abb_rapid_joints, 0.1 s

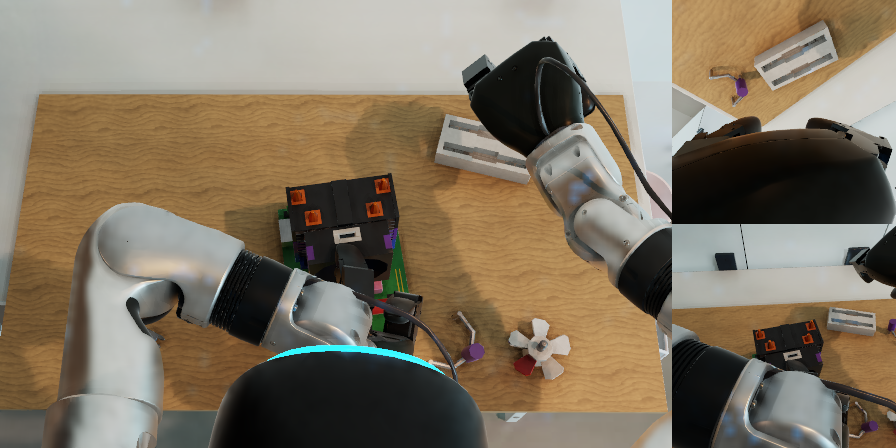R joints -69 -55 85 8 -33 21 -4, 418 -135 159, 37 -17 -91, 61 79 10, 35, tips -31 63 136, -31 105 128, -56 40 57. L joints -77 21 -89 -23 85 -69 -47, 268 13 144, 100 -2 -2, -2 -1 -100, 2, tips -2 79 127, 2 87 130, 43 42 57. Camera 0 0 859, 38 4 -92, 9 -100 -1
T_ROB_R: MoveAbsJ [-69.0,-54.6,85.2,7.9,-32.8,21.1,-3.7], vmax, fine, tool0;
T_ROB_R: g_MoveTo 34.9;
T_ROB_R: Set_thumb [-30.7,62.6,135.8];
T_ROB_R: Set_index [-30.7,104.8,127.6];
T_ROB_R: Set_middle [-56.3,40.4,56.9];
T_ROB_L: MoveAbsJ [-77.2,21.2,-89.2,-23.2,84.8,-69.1,-47.1], vmax, fine, tool0;
T_ROB_L: g_MoveTo 2.2;
T_ROB_L: Set_thumb [-2.3,78.6,127.3];
T_ROB_L: Set_index [2.1,86.9,129.5];
T_ROB_L: Set_middle [43.5,42.1,57.1];

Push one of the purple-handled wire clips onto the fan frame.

T_ROB_R: MoveAbsJ [-66.8,-51.0,90.0,11.1,-38.5,26.8,-1.0], vmax, fine, tool0;
T_ROB_R: g_MoveTo 31.3;
T_ROB_R: Set_thumb [-30.8,61.8,135.9];
T_ROB_R: Set_index [-30.8,105.1,127.7];
T_ROB_R: Set_middle [-56.3,40.4,56.8];
T_ROB_L: g_MoveTo 0.0;
T_ROB_L: Set_thumb [-2.2,78.6,127.4];
T_ROB_L: Set_index [2.2,87.1,129.6];
